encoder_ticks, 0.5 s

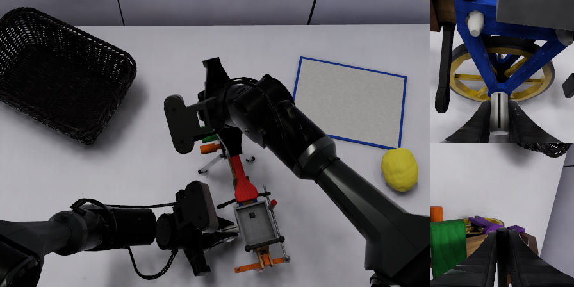R joints 42 117 -103 -4 47 -70, 416 32 193, 45 34 -82, 80 25 54, 9. L joints -27 110 -37 68 -45 -28, 254 -4 49, 16 -81 -57, -96 -26 10, 13. Camera 28 14 931, 40 0 -92, 1 -100 0
2524,3378,871,2008,2584,1251,9,1739,3305,1623,2823,1534,1730,13

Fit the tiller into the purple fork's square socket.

2521,3378,868,2013,2584,1247,24,1739,3305,1623,2823,1534,1730,0
